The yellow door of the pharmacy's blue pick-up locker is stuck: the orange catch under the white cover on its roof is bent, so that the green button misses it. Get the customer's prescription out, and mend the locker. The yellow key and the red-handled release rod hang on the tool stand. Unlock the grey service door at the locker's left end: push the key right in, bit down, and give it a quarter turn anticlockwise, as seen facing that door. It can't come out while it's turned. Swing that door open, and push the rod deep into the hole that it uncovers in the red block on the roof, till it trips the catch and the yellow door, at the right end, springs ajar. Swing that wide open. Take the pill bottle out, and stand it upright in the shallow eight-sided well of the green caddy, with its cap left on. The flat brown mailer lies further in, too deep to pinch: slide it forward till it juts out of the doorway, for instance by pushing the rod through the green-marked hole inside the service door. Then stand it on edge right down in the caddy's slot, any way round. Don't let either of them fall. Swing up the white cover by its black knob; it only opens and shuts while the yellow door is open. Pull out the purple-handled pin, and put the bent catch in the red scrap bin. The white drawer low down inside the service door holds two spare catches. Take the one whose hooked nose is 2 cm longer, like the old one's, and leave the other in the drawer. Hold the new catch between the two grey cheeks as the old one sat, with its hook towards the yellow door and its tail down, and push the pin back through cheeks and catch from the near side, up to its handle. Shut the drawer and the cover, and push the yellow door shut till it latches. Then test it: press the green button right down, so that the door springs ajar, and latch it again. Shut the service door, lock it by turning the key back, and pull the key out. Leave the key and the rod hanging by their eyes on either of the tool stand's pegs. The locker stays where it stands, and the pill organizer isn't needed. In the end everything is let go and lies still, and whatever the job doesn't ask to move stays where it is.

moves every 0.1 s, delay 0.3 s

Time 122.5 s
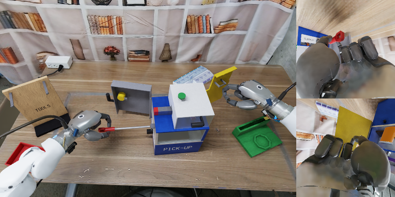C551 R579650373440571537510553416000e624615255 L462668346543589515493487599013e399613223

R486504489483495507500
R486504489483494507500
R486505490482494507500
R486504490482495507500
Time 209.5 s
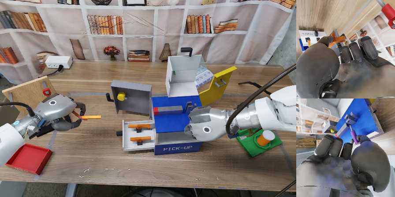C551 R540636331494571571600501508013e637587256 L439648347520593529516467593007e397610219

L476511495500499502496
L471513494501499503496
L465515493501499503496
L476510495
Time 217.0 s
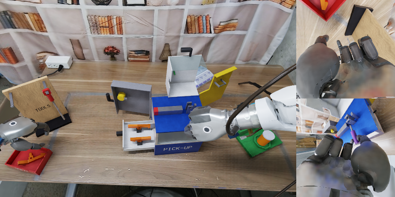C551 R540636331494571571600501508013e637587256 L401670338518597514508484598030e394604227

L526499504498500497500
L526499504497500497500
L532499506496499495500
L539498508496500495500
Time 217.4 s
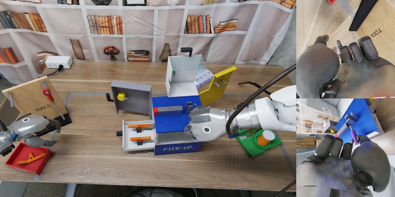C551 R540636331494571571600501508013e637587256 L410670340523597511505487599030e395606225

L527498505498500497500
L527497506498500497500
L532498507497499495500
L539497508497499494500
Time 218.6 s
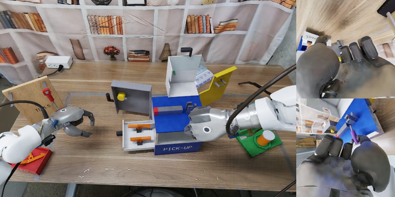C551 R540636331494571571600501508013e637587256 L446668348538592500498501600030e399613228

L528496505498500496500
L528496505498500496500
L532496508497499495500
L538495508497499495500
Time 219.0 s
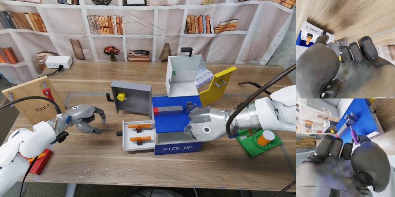C551 R540636331494571571600501508013e637587256 L456668350542591497496505600030e401617231

L527496506498500496500
L523496505499500497500
L520497505498499497500
L521497503498500498500
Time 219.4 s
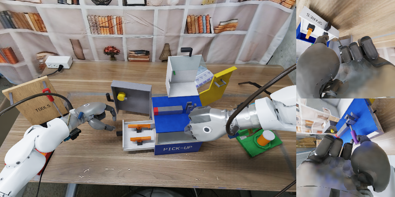C551 R540636331494571571600501508013e637587256 L467667353547588494495509599030e405620234

L517497503499500498500
L514498502
L511499502499500499500
L510498501
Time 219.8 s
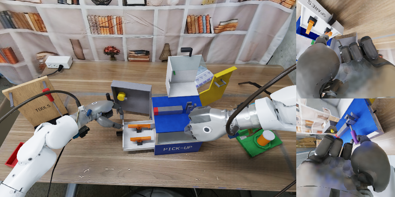C551 R540636331494571571600501508013e637587256 L474667354550586493494512599030e408623237

L509498502499500499500
L509498501
L509499501499500498500
L506499500
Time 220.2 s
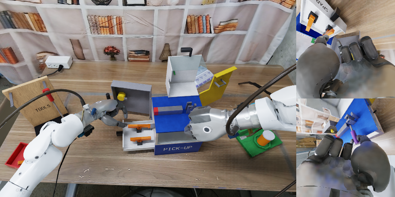C551 R540636331494571571600501508013e637587256 L478666355552585492493514599030e410625238

L503499500e498497502
hold
hold
hold
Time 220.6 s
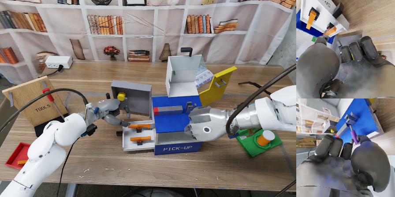C551 R540636331494571571600501508013e637587256 L481666355553584491493515599030e410625239

hold
L506507499501500501500
L511514498
L510512497
L508512497
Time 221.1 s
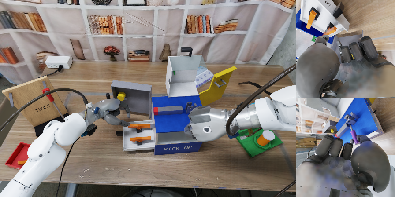C551 R540636331494571571600501508013e637587256 L480666356553584491493514599030e410625240

L506512499
L506509498500500501500
L505507499
L505506500
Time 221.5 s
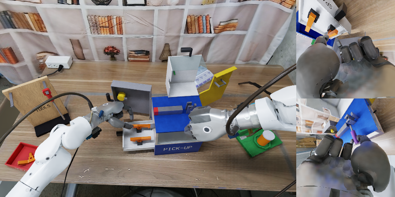C551 R540636331494571571600501508013e637587256 L484671355552585492493514599030e412626239

L505507499
L504507500
L504507500
L505507499
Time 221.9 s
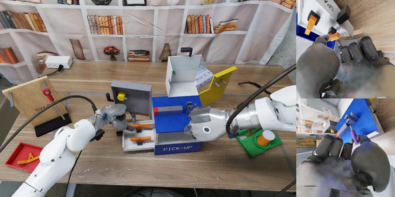C551 R540636331494571571600501508013e637587256 L486674355552585492493513599030e413627239

L503505499
L502503500
hold
hold
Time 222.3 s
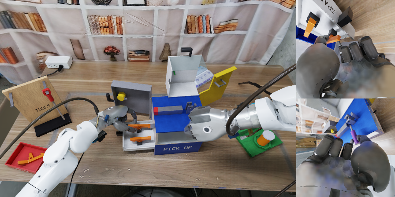C551 R540636331494571571600501508013e637587256 L487676354552585492493514599030e414628240

hold
hold
L500500500500500500469
L500500500500500500469
hold
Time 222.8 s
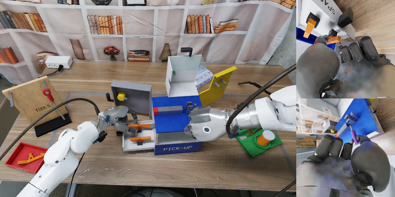C551 R540636331494571571600501508013e637587256 L487677355552585492493514599030e414628240

hold
hold
hold
hold
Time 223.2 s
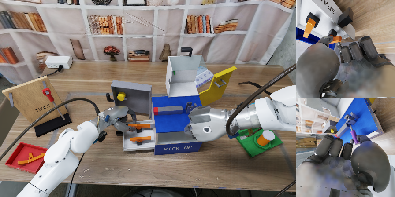C551 R540636331494571571600501508013e637587256 L487677355552585492493513599007e414628240

L500493499
L500486499
L500478499
L498477499
L492469500
L486462502
L482451506500498499496
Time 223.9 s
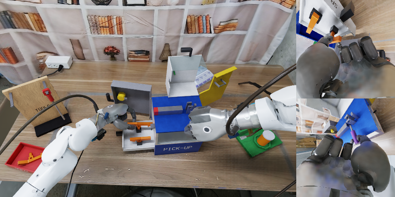C551 R540636331494571571600501508013e637587256 L487670354552585491493514599007e412627240

L481445509
L489439513501498499496
L497437515501498498496
L518443514501499496496
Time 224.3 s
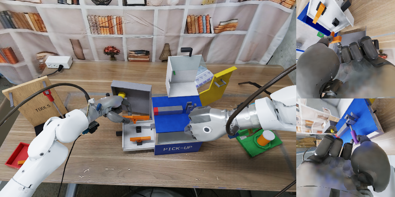C551 R540636331494571571600501508013e637587256 L483657354553584490493516598007e409624241

L532451514502499496496
L540467507502501496496
L540479503502501497496
L538486501e510501519
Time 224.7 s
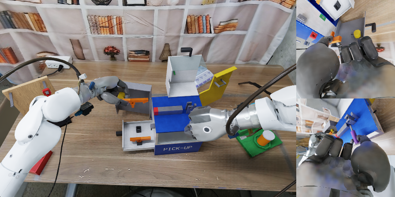C551 R540636331494571571600501508013e637587256 L485636359556582491491517598007e409620248

L526490499e506499513
L525492498501501498496
L531494498
L539493495501501497496
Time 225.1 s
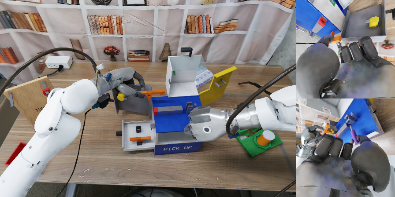C551 R540636331494571571600501508013e637587256 L499628360559581491492517598007e414621256

L527493496
L526495495
L530496495501500499496
L537494491501501497496
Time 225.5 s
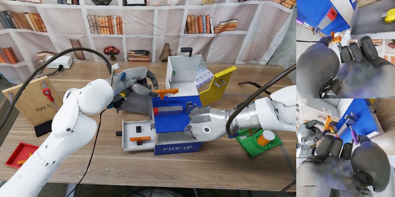C551 R540636331494571571600501508013e637587256 L511626358561579491493516598007e418623260

L526496493
L521497495
L519497496501500499496
L519496495
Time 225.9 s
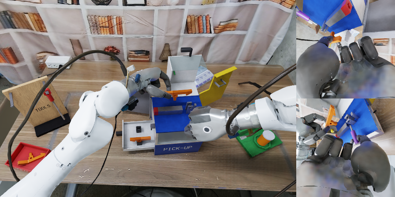C551 R540636331494571571600501508013e637587256 L522625356563578492494516599007e424625264

L515497496
L512497497
L509497498
L508498498501500499496
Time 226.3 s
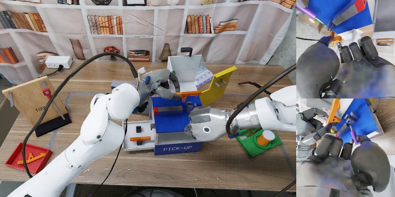C551 R540636331494571571600501508013e637587256 L529624354563577492494515599007e427626266

L507498499
L507499498
L507499498
L505498499
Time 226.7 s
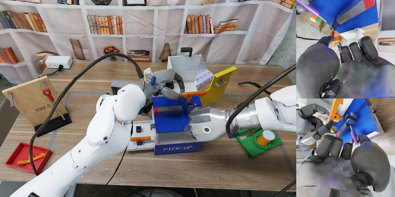C551 R540636331494571571600501508013e637587256 L532624353564577492494515599007e430626267

L502498500
L500498501
L500498501
hold
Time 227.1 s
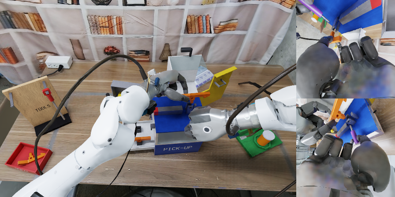C551 R540636331494571571600501508013e637587256 L535624352564577492495515599007e431627267

hold
hold
hold
L500503500503498501496
